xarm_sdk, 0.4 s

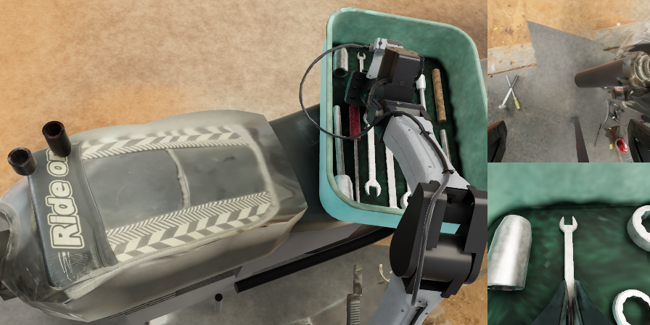R 548 -509 22, 75 -30 -59, -36 -93 1, 7. L 280 358 168, 46 1 -89, -1 -100 -2, 98. Camera 60 -7 752, 42 -24 -88, -26 -96 13
right.set_servo_cartesian([547.9, -508.7, 22.4, 179.4, -53.8, -20.8])
right.set_gripper_position(59)
left.set_servo_cartesian([280.4, 358.2, 168.3, -178.9, -27.3, -1.2])
left.set_gripper_position(850)

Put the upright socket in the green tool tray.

right.set_servo_cartesian([548.1, -508.8, 27.7, 179.4, -54.0, -20.8])
right.set_gripper_position(164)
left.set_servo_cartesian([280.5, 357.8, 168.4, -179.1, -27.3, -1.0])
